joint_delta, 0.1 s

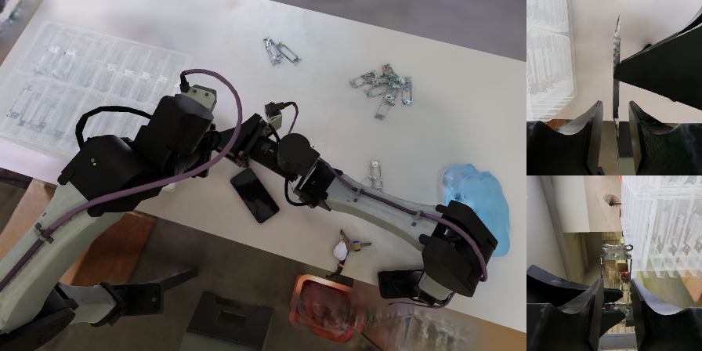R joints 51 117 81 35 -4 90, 349 107 262, 57 82 -3, -2 -2 -100, 29. L joints -45 104 114 -69 -17 -21, 315 136 269, 56 -15 -81, -32 -95 -5, 27. Camera 126 12 788, 25 -1 -97, -6 -100 0

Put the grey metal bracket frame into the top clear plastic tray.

R500500500500500500471 L505472452559514514501
